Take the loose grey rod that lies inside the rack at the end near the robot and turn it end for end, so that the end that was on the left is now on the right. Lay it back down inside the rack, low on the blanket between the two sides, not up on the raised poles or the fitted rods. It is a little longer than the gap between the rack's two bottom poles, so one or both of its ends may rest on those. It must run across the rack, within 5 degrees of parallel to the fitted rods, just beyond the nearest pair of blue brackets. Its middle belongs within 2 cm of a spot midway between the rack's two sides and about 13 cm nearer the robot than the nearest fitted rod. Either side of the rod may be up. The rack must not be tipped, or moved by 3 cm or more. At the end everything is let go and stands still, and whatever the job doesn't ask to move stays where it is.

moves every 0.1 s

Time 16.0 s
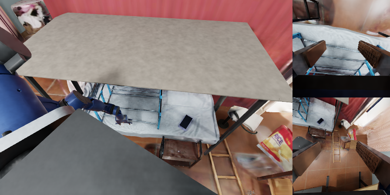C552 R639581246529584546595469496075 L457767388503597523400503500071 E531552

R500497500 L501511510501513503500
R500496500 L500509508500511502500
R500496500 L500509509500511502494
R500496499 L501510509501513503494
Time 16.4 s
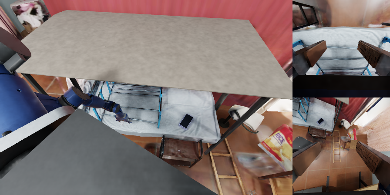C552 R639576246529584546595469496075 L458766391503597523402499519068 E531552

R500496500 L501509508501510502500
R500495500 L501509508500510502500
R500495499 L500511510500513503500
R500496500 L500510509501511503500
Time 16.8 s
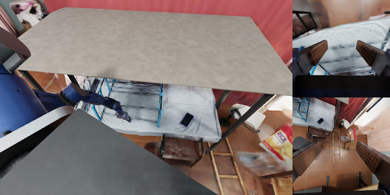C552 R639571246529584546595469496075 L458764394504597523406495534065 E531552

R500496500 L500509509501511503500
R500494499 L502510509500513503500
R500494500 L501509508500511502500
R499495500 L500510508501511502494
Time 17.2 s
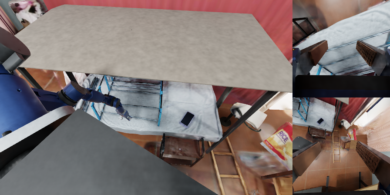C552 R639566246529584546595469496075 L458762399503597524414491550065 E531552

R499495499 L502511507501512503494
R500496500 L501510508500510502495
R500496500 L501509509500511502500
R500495500 L500511510501513503500
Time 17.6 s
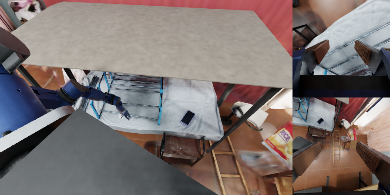C552 R639559246529584546595469496075 L459760402504597523426488566059 E531552

R499495500 L500509508501510502500
R499495500 L500509508500511502500
R500494499 L502511508500513503500
R500496500 L501510508501511503500
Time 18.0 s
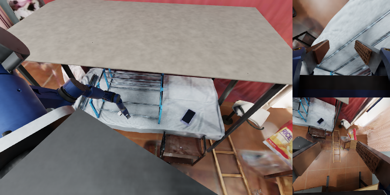C552 R639554246529584546595469496075 L459758405504597523438485577059 E531552

R499496500 L501509508501510502494
R500494499 L501511508500513503494
R500495500 L500510509500511503500
R499496500 L501509509501511502500
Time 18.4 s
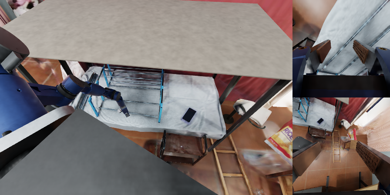C552 R639548246529584546595469496075 L459756408504597523452482586052 E531552

R500494500 L500510510501513503500
R500494500 L500509508500510502500
R499495500 L501509509500510502500
R499494500 L503510506500511503500
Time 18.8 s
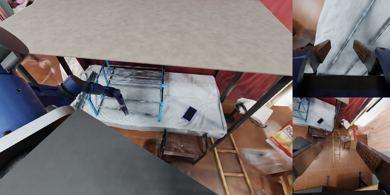C552 R639542246529584546595469496075 L460753412505597523470480593052 E531552

R500495500 L501510507501511502500
R500495500 L500509508501510502494
R499495500 L499508508500509502494
R499495500 L501508507500509502495
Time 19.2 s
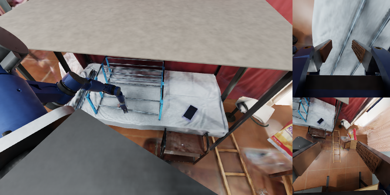C552 R639536246529584546595469496075 L460751414505597522486479597047 E531552

R500495500 L500507506500508502500
R500495500 L501506505501507502500
R500495499 L504506502500506501500
R500496500 L501506504500506501500
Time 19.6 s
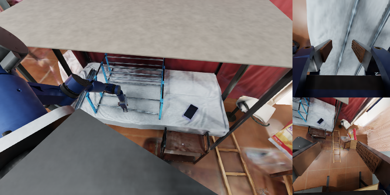C552 R639533246529584546595469496075 L460750416505597522497478597046 E531552

R500497500 L500505505500505501500
R500497500 L500505504500505501500
R500497500 L500504504501504501500
R500498500 L500503502500503501500
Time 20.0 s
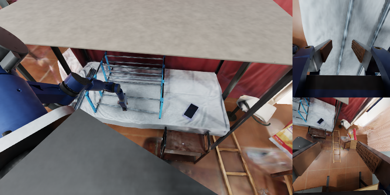C552 R639530246529584546595469496075 L460749418505597522504477597046 E531552

R500497500 L500503502500503501500
R500498500 L501503503500504500500
L500503502500503500500
L499503503500502501500
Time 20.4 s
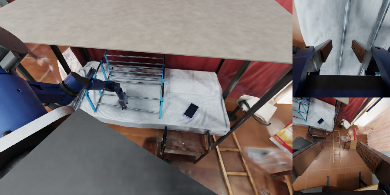C552 R639528246529584546595469496075 L460748419505597522508477597046 E531552

L500503501500502501500
L501503502500503501500
L500502502
L501503502500502500500
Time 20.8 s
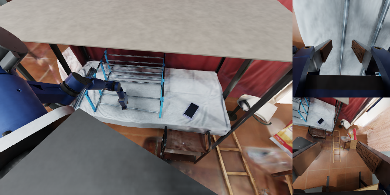C552 R639527246529584546595469496075 L460747420505597522512477597046 E531552

L500503502500503500500
L500503501500503501500
L500502502500502501500
L501503502500502500500
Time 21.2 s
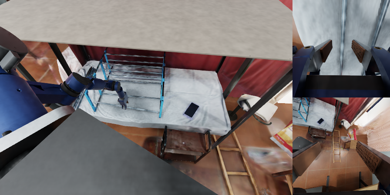C552 R639525246529584546595470496075 L460747420505597522516477596046 E531552

L500503502500502500500
L500502502500502501500
hold
hold
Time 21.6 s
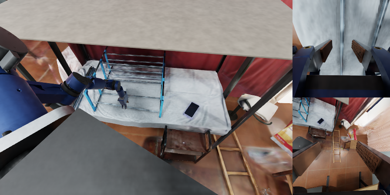C552 R639524246529584546595470496075 L460746421505597522518478596046 E531552

hold
hold
L499505501501500500490
L498509502501500500490
L498509502500500500493
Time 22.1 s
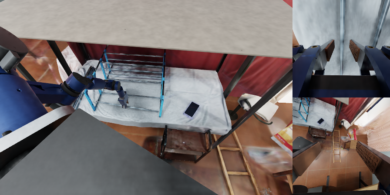C552 R639523246529584546595470496075 L460746421505597522518477596036 E531552

L498508502
L499508502
L499507502
R500498500 L499506502
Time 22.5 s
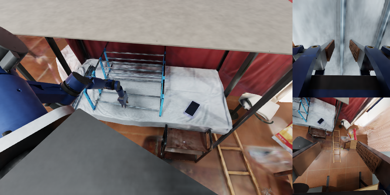C552 R639520246529584546595470496075 L460746422505597523518477596036 E531552

R500497500 L499504501
R500497500 L500504501500501500495
R500497500 L500505501500501500495
L500505501
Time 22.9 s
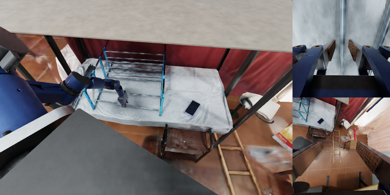C552 R639518246529584546595470496075 L460746422505597522519477595031 E531552

L500504501
L500504501
L500504501
L500504500
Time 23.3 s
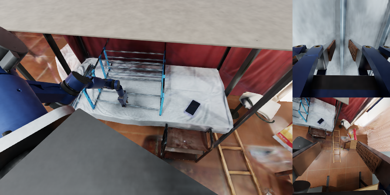C552 R639516246529584546595470496075 L460746423505597522519477595031 E531552

L500503500
L500503501
L500503501
L500503500
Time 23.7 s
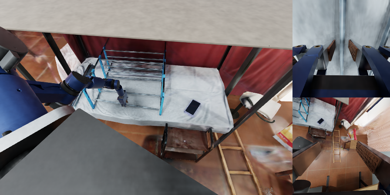C552 R639515246529584546595470496075 L459745423505597523519477595031 E531552

L500503500
L500503501
L501503500
L500504500
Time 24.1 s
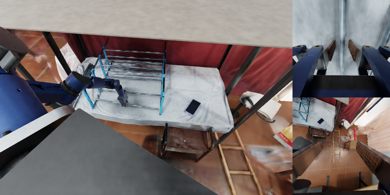C552 R639514246529584546595470496075 L459745423505597523519477595031 E531552

L500503501
L500503501
L500502500
L500502500500500500469
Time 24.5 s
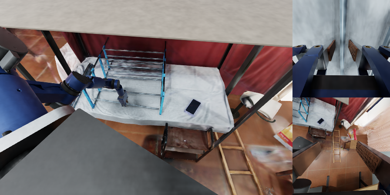C552 R639513246529584546595470496075 L460745423505597522519477595025 E531552

L500501500500500500469
L500501500500500500481
L500501500500500500490
L500500500500500500490
L500500500500500500490
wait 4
L502495500500499501490
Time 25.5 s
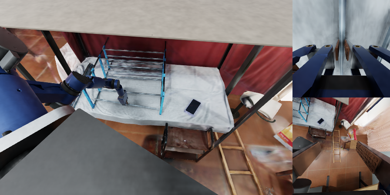C552 R639513246529584546595470496075 L460745424505597523519477596011 E531552

L505490499
L507486499500499501490
L509488495
L510490497
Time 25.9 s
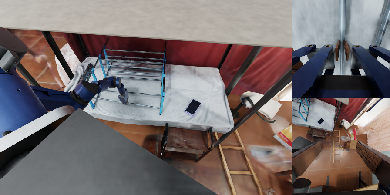C552 R639513246529584546595470496075 L461741423503597523518477596011 E531552

L512493496500498500490
L513495496
L512495497500499500490
L511495497
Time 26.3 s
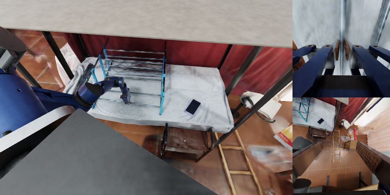C552 R639513246529584546595470496075 L466739422503597523516477596011 E531552

L509495497500499499490
L508496498
L508497498
L507496498500499500490
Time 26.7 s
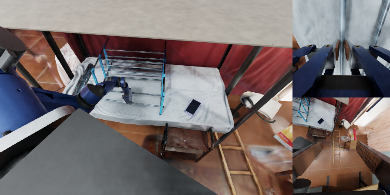C552 R639513246529584546595470496075 L469737421503597523514477596011 E531552

L506497498
L506493498500499500490
L506489498500498500490
L508487497
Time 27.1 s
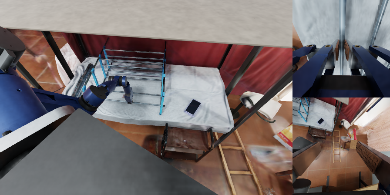C552 R639513246529584546595470496075 L471734420502597523512477597011 E531552

L508488496500499499490
L505494498
L502498499
hold
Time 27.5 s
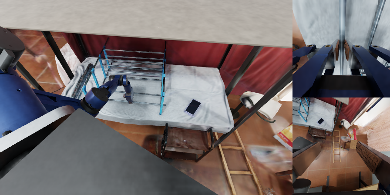C552 R639513246529584546595470496075 L473732419503597523511477597011 E531552

hold
L500499496499498500490
L500499492499495499490
L500499489500492498490
L500499486500490498490
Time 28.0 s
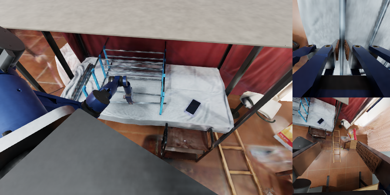C552 R639513246529584546595470496075 L473731417503597523504477597011 E531552

L500500486500491498490
L499500487500491498490
L498499486499489497490
L498499485499489497490
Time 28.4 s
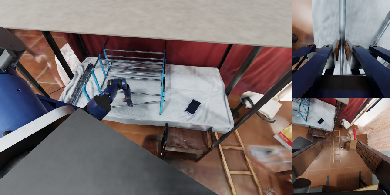C552 R639513246529584546595470496075 L472731411503597522486478597011 E531552

L498500490500493498490
L498500490500492498490
L497499488500487497490
L498500488499489498490
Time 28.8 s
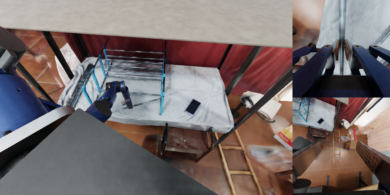C552 R639513246529584546595470496075 L471731406503597522472479594011 E531552

L497500488499487497490
L496499488500483496490
L495500488500482496490
L495500490499482496490
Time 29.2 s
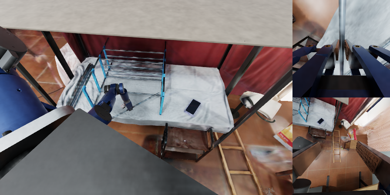C552 R639513246529584546595470496075 L469731402503597522447483583011 E531552

L494499492499482496490
L495499494500482496490
L494500495500482496490
L494500496499483496490
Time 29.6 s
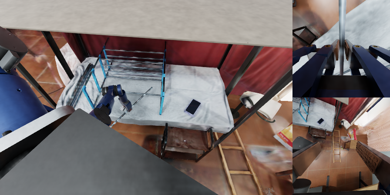C552 R639513246529584546595470496075 L467731399503597522425487565011 E531552

L493499498499483496490
L493499498500482496490
L493499499500482496490
L493500499499482496490
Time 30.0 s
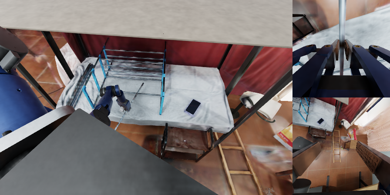C552 R639513246529584546595470496075 L464731399503597523411492546011 E531552

L492499501499482496490
L492499501500482496490
L492500501500482496490
L493500500499482496490
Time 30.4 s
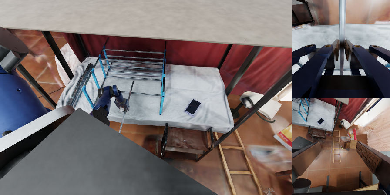C552 R639513246529584546595470496075 L462731398503597522402499520011 E531552

L492499501499482496490
L492499502500482496490
L492499501500482496490
L492499501499482496490
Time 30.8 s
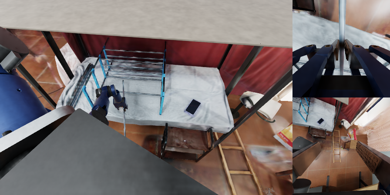C552 R639513246529584546595470496075 L458731399503597522401506488011 E531552

L492499502499482496490
L492499502500482496490
L493500502500482496490
L493500503500483496490
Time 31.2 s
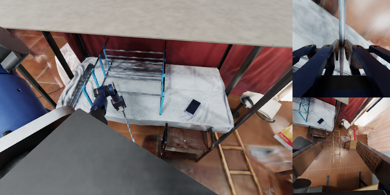C552 R639513246529584546595470496075 L455731400503597522407511464011 E531552

L493499504500483496490
L494499504499482496490
L494499506499482496490
L495500507500482496490
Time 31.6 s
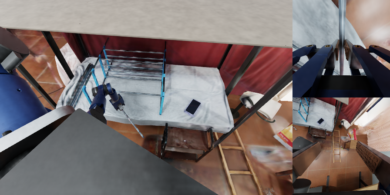C552 R639513246529584546595470496075 L452731402503597522423516438011 E531552

L495500509500482496490
L496500510499482496490
L496501512499483497490
L497503514500484497490
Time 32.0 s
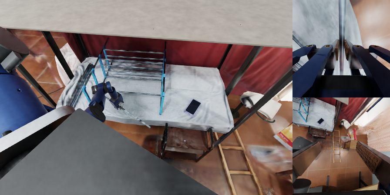C552 R639513246529584546595470496075 L451732406502598522444519419011 E531552

L499502509500490498490
L499502509500491498490
L499504512500488497490
L498504513500489497490
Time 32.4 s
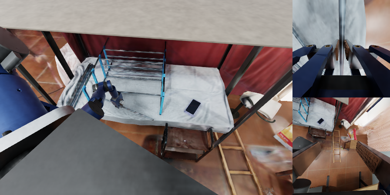C552 R639513246529584546595470496075 L451734410503598522459521411011 E531552

L499503513500489498490
L500503514500489498490
L501503514500490497490
L499502510500493498490
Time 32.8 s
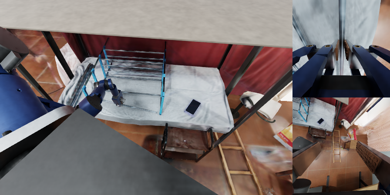C552 R639513246529584546595470496075 L451736415503598522474522406011 E531552

L499501511500493499490
L501501513500491498490
L501500511500493498490
L504502507500495499490
